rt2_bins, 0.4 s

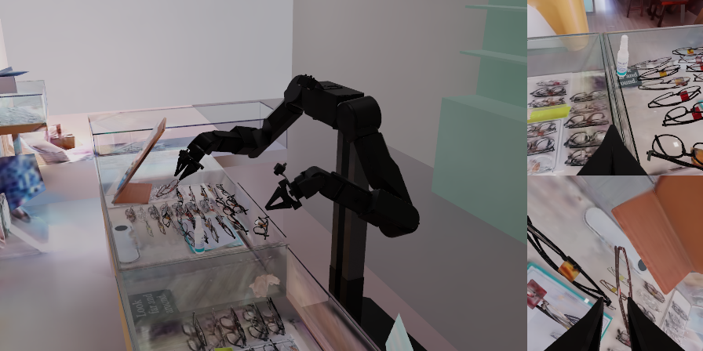R 621 -287 277, 66 -4 -75, 50 -73 47, 24. L 480 292 351, 85 -18 -50, -21 -98 0, 0. Base. Camera 1081 1691 1010, -36 -87 -34, -92 38 0

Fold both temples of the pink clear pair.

0 105 129 138 154 120 117 192 128 128 128 128 128 128 255 128 128 128
